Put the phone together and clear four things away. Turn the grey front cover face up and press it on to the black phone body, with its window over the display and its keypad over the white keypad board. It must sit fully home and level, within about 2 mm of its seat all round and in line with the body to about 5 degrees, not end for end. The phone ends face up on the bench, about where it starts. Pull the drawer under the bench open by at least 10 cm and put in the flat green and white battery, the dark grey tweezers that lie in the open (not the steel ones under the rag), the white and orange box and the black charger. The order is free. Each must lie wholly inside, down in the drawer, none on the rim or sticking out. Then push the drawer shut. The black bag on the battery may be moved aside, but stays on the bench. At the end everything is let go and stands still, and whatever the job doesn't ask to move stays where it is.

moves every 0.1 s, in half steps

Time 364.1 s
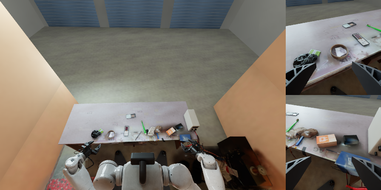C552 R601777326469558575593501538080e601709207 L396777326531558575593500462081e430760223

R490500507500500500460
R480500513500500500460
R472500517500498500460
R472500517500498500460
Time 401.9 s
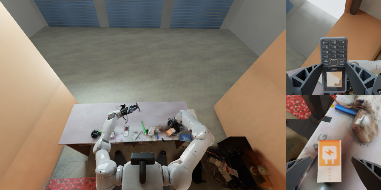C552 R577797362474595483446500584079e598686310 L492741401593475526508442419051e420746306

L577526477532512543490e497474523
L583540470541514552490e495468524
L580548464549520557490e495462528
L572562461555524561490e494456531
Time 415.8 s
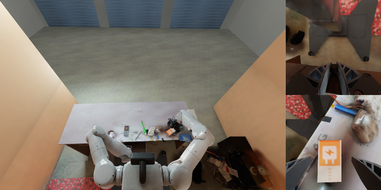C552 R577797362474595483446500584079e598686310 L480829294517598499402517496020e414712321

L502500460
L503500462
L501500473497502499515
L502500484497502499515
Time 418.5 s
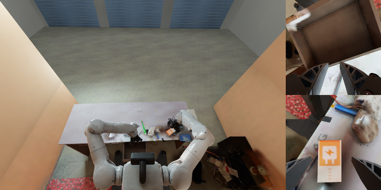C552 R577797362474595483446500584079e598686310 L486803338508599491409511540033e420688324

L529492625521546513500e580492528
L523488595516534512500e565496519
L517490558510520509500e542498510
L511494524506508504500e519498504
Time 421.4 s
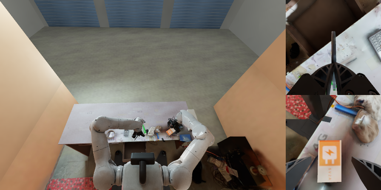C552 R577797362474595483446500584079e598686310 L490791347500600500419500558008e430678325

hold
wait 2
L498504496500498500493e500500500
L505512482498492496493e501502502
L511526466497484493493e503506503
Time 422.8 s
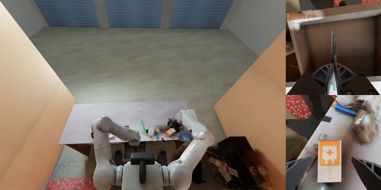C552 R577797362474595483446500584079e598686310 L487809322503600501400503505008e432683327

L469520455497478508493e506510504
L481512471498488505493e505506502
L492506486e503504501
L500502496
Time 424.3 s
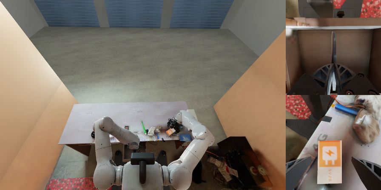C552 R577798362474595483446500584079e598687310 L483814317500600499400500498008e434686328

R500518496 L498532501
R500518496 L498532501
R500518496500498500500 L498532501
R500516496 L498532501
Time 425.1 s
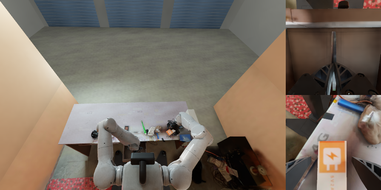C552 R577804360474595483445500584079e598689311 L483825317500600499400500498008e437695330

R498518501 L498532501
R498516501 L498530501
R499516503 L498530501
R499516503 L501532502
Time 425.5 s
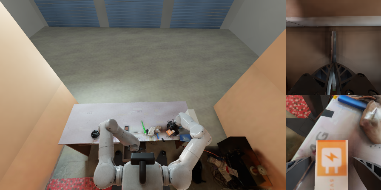C552 R577807360474595483445500584079e597691313 L483831317500600499400500498008e438699330

R500512500 L501522502
R500504500500500500460 L498510501500500500514
R498500501500500500460 L498502501502500499513
R498500501500500500460 L499500503503500501510
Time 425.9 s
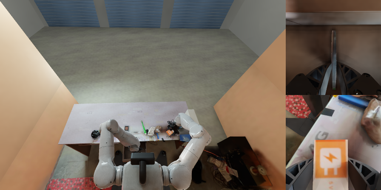C552 R577808360474595483445500584049e597692313 L484833317500600500400500497019e439701330

R498500501502500499460
R499500503502500499460
R500500500500500500460
R500500500500500500460
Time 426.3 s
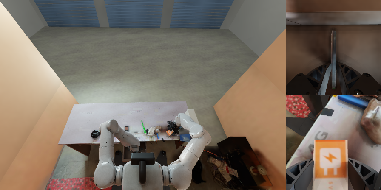C552 R577808360474595483445500583048e597691312 L483833318500600500400500497019e439700330

R498462501 L498454501
R497424499 L500410500
R487400501 L502384510
R480398494 L501382513
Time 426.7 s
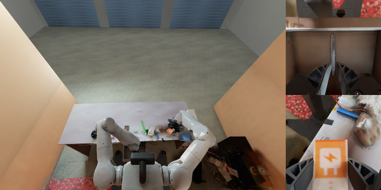C552 R576793360474595483445500583048e600683308 L483816316499600499400499498019e434688328

R462396484 L485382520502500499540
R451394478 L469382529502500499540
R466436487 L477426528504498498540
R488480497 L496470519505498498521
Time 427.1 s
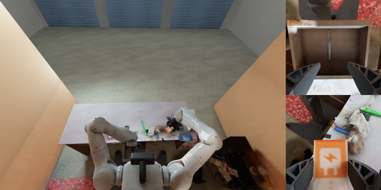C552 R569777357474595484445499583048e602674302 L479799319500600500400500498068e426674322

L499496503502500499509
hold
hold
hold
hold
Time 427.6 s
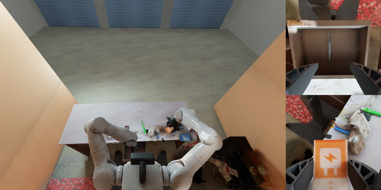C552 R569778357474595483445500583048e602674302 L479798319500600500400500498073e425674322

hold
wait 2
L499500512500494500500e496502500
L491502539502476499500e485506496
L478502578506452499500e471510493
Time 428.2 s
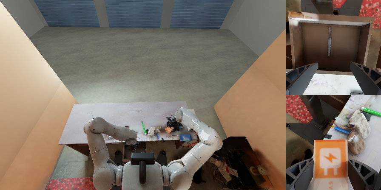C552 R569778357474595483445499583047e602674302 L478798325500600502401501486073e423674321

L455504610508430499500e458516488
L428504633506414499500e446522482
L393504644506398499500e437528478
L360504639505386498500e432530471
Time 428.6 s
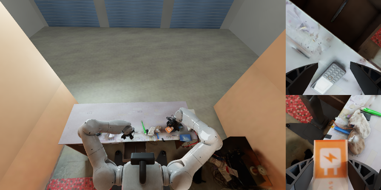C552 R569778357474595483445499583047e602674302 L462799352498600507429504429073e413679317

L331504621503380497500e430532466
L308504599501378497500e432534460
L294506568498380496500e435536457
L292506535496386495500e440534454
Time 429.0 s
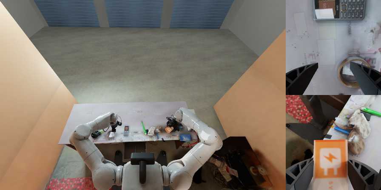C552 R569778357474595483445499583047e602674302 L429799369496600505497505400073e401684311

L303506511495394494500e447532456
L328506491497406493500e455528459
L358504480498422495500e463522462
L394502477498442495500e474516470
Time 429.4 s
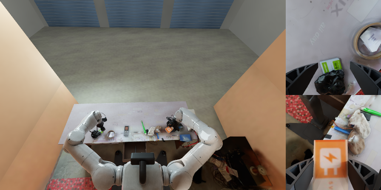C552 R569778357474595483445499583047e602674302 L392799369499600500564501423073e392690302

L438502484500466496500e486510482
L474502492499488498500e494504492
L495500498
hold
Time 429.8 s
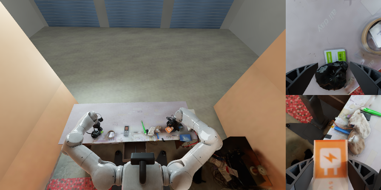C552 R569778357474595483445499583047e601674302 L386799367500600500571500430073e390691300

hold
hold
R487504499498494496490e490500511
R452520495498476490490e468502536
R400542483497454484490e437508565
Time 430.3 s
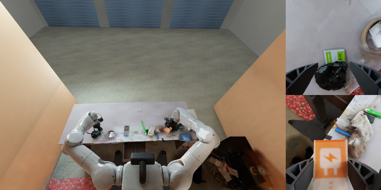C552 R563781356481596480436503577047e597675306 L386799367500600500571500430073e390691300

R345564462495434485490e407520587
R303580432493420490490e383540596
R276586396495414498490e369558589
R267580361492416508490e366570573
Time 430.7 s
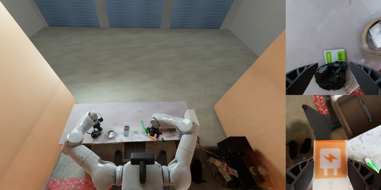C552 R525796341500596473406509533047e575683323 L386799367500600500571500430073e390691300

R285560342491424515490e375572553
R327538354493440518490e398562532
R392516399493464514490e437540515
R456504456496484506490e474518505
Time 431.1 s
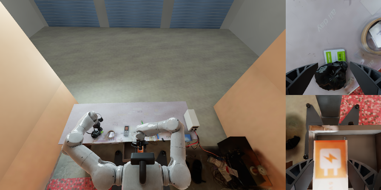C552 R495803318500595469400500498047e558693329 L386799367500600500571500430073e390691300

R490502491
hold
hold
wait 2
R500510500 L500508500500496500500
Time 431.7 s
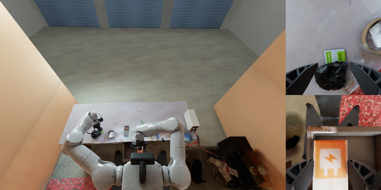C552 R495804317501595469400500497047e557694330 L386799367500600500571500430073e390691300

R500522500 L500514500
R500530500 L502518499500494500500
R500532500 L502518499500494500500
R502530499 L502518499500494500500
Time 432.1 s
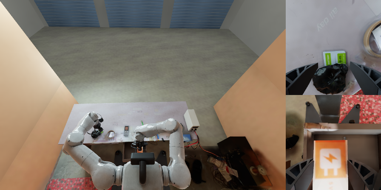C552 R495809317501595469400500497047e556698330 L387803367500600500574500433073e390693301

R501524497 L502514499
R499524498 L502514499500496500500
R500528500 L500516500
R502532499 L500518500500496500500
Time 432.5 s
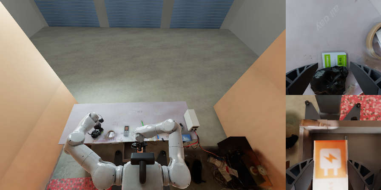C552 R495815317501595469400500497047e554701330 L387805367500600500576500435073e391694302

R502532499 L502518499
R499530498 L502516499500496500500
R500524500 L500514500
R502524499 L500514500
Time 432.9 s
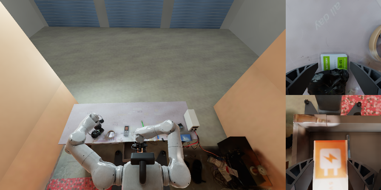C552 R495820317501595469400500497047e553705330 L387808367500600500577500436073e391696303

R502528499 L500516500
R501530497 L502518499500498500500
R500530500 L500518500
R500530500 L500518500
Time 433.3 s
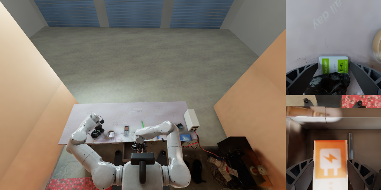C552 R495826317501595469400500497047e551709330 L387812367500600500577500437073e392698304

R500524500 L500514500
R501512497500500500514 L500506500500498500460
R500504500500500500514 L502504499500498500460
R500502500500502500511 L501504497500500500460
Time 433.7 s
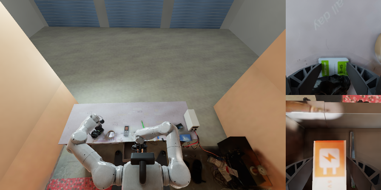C552 R495828317501595469400500497058e551711330 L387812367500600500578500437055e392698304

L501504497500500500460
L501504497500500500460
L501504497500500500460
L500504496
R502488499 L503500501
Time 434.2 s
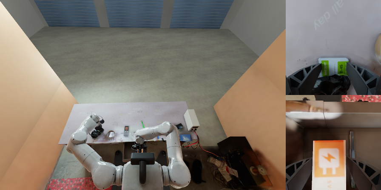C552 R495828317500595469400500498059e551710330 L387812367500600500578500437055e392698304

R502476499 L507496506
R499468503 L510492509
R499468503 L509490511
R499468503 L510488513
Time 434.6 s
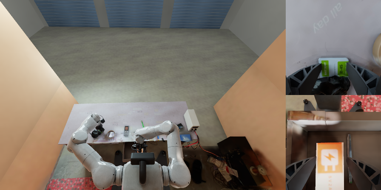C552 R495822317500595469400500498059e552707330 L388812368500600500578500437055e393698305

R501468502 L510486513
R499478503 L507490510
R501454502 L512448517
R501424502 L516404521
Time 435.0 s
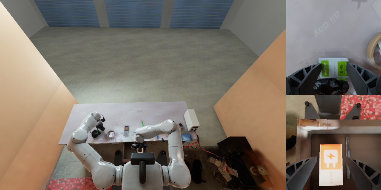C552 R495815316501595468400500498059e555701330 L391805370500600498578499437055e393695305

R513398514503498501522 L530378517
R529388522502498499522 L538380501e490424467
R523430516500500500512 L527428497e497448479
R506476508 L507468506
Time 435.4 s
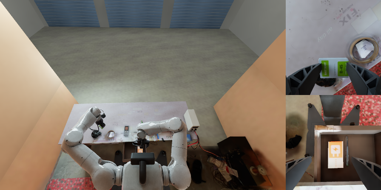C552 R499798320501595469400500498079e561690329 L396787371500600500578500437055e392684301

L500496500
hold
hold
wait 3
R505502517503506501500e508500499
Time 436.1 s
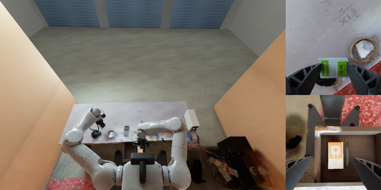C552 R499798319500595469400500498079e563690328 L396787371500600500578500437055e392684301

R525504566506520499500e529502496
R560506629513542499500e557506490
R607506680518562496500e581512481
R665508703519576494500e598516469
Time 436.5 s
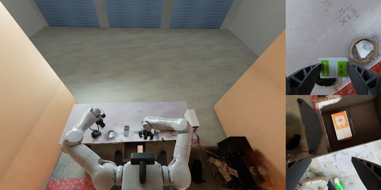C552 R514799346493597479405500530079e574691325 L396787371500600500578500437055e392684301

R725508700520584491500e607520459
R777506670518588487500e606520448
R806502622515588485500e600520440
R809500570513582485500e591520438
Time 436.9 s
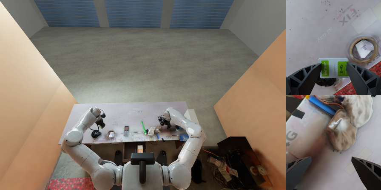C552 R560799376493600494432500574079e592695317 L396787371500600500578500437055e392684301

R780500524510570487500e574518441
R725500494506554489500e553516452
R638500486503532492500e531510471
R556500493500514496500e510504489
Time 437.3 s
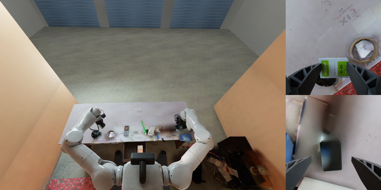C552 R605799377499600501465499594079e604697307 L396787371500600500578500437055e392684301

R510500498
hold
hold
hold
L503502501501504502490e501500502
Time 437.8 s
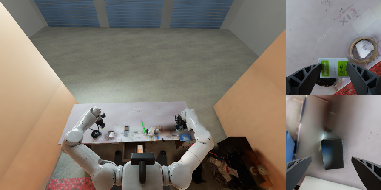C552 R607799377500600500467500594079e604698307 L396787371500600500578500437055e392684301

L515506504502516504490e505498506
L532510508501534508490e510496513
L552514510502550510490e518494520
L576522508502564510490e522492525
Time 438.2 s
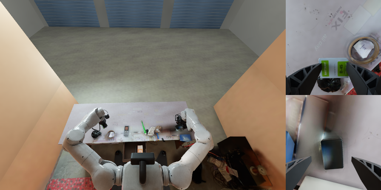C552 R607799377500600500467500594079e604698307 L403789372495600503558506419055e395683303

L593526502501578513490e528492529
L610528492501588513490e532492532
L627530481500596509490e534492533
L638532465497602508490e537492534
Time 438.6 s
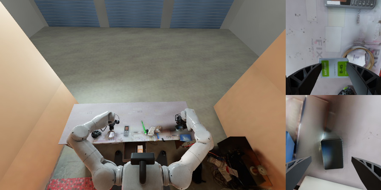C552 R607799377500600500467500594079e604698307 L425795371491599510497510401055e400681309

L643532447496606506490e541494534
L642532426493608503490e541494532
L632530408490606502490e542496531
L620528396488602503490e542498530
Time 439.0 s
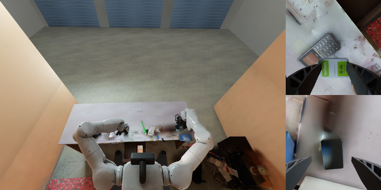C552 R607799377500600500467500594079e604698307 L452800356497599510428505430055e408680315

L603522388487594501490e541498528
L583518386486586502490e537498523
L561514396487574501490e533500520
L544510412489562500490e527500516
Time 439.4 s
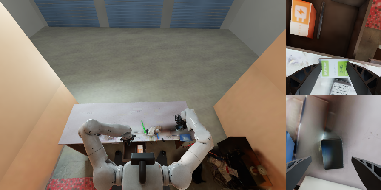C552 R607799377500600500467500594079e604698307 L468803335500600503402500481055e415679319

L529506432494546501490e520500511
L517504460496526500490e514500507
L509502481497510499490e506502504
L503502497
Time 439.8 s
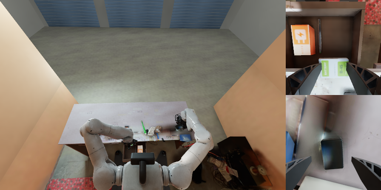C552 R607799377500600500467500594079e604698307 L471804328500600500400500497055e417679320

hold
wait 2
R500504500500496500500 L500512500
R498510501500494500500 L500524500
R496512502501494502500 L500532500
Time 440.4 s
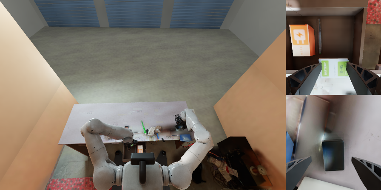C552 R606800377500600500464500593079e604698307 L471807328501600500400501497055e418681321

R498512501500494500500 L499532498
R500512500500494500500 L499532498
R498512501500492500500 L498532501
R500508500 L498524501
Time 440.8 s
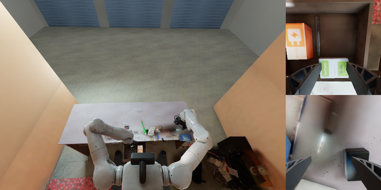C552 R606803377500600500460500592079e603699308 L471813328501600500400501497055e420685323

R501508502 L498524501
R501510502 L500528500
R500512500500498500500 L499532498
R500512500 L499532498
